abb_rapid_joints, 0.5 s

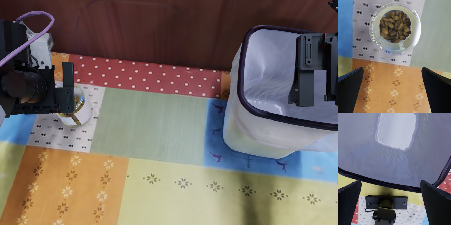R joints -11 85 111 -88 -5 -9, 272 -269 319, 49 1 -87, 0 -100 -1, 87. L joints 1 88 75 -47 1 1, 354 233 157, 49 -1 -87, 0 -100 1, 87. Camera 58 -5 719, 43 -3 -90, -4 -100 2
T_ROB_R: MoveAbsJ [-10.6,85.0,111.1,-87.7,-5.5,-8.7], vmax, fine, tool0;
T_ROB_R: g_MoveTo 87.0;
T_ROB_L: MoveAbsJ [0.6,88.3,74.5,-46.6,0.9,0.6], vmax, fine, tool0;
T_ROB_L: g_MoveTo 87.0;

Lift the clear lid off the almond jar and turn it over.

T_ROB_L: MoveAbsJ [-0.4,89.9,72.5,-43.4,0.2,0.0], vmax, fine, tool0;
